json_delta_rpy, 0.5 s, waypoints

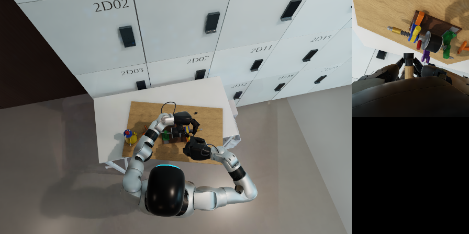R 251 -92 205, 70 19 -68, -43 88 -21, 33, tips -27 65 136, -28 105 128, -55 42 57. L 294 -83 171, -73 -47 -50, 42 -88 23, 21, tips 25 67 128, 30 97 126, 56 43 50. Camera -14 -21 1181, 36 2 -93, 8 -100 1

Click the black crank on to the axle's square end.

{"right": {"position": {"x": 21.7, "y": 4.7, "z": -22.3}, "rotation": {"roll": 0.1, "pitch": -1.3, "yaw": -0.5}, "grip": 0.31, "thumb": {"thumb_x": 0.0, "thumb_y": -0.2, "thumb_z": 0.0}, "index": {"index_x": 0.0, "index_y": 0.2, "index_z": 0.0}}, "left": {"position": {"x": 0.1, "y": 0.0, "z": -0.1}, "rotation": {"roll": -0.1, "pitch": -0.1, "yaw": 0.0}, "grip": 0.00, "index": {"index_x": 0.1, "index_y": 0.3, "index_z": 0.1}}}
